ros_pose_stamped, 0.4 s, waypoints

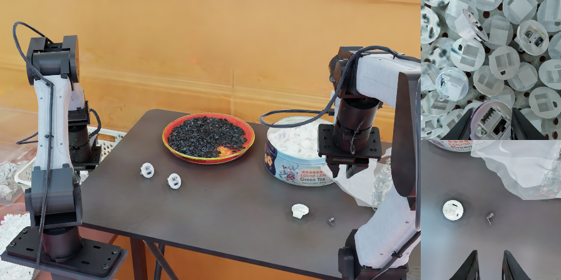R 228 -191 134, 33 6 -94, 17 -98 0, 21. L 419 475 -147, 18 9 -98, 35 -94 -3, 31. Camera -563 -185 648, 82 25 -51, 29 -96 0
right_pose: {position: {x: 0.2276, y: -0.1913, z: 0.1338}, orientation: {x: -0.982, y: -0.086, z: -0.167, w: 0.014}}
right_gripper: {position: 0.0214}
left_pose: {position: {x: 0.4186, y: 0.4746, z: -0.1468}, orientation: {x: -0.979, y: -0.176, z: -0.098, w: 0.031}}
left_gripper: {position: 0.0307}

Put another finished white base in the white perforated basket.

right_pose: {position: {x: 0.2275, y: -0.1913, z: 0.1338}, orientation: {x: -0.982, y: -0.087, z: -0.166, w: 0.014}}
right_gripper: {position: 0.0222}
left_pose: {position: {x: 0.4238, y: 0.4783, z: -0.1606}, orientation: {x: -0.979, y: -0.172, z: -0.111, w: 0.020}}
left_gripper: {position: 0.0036}
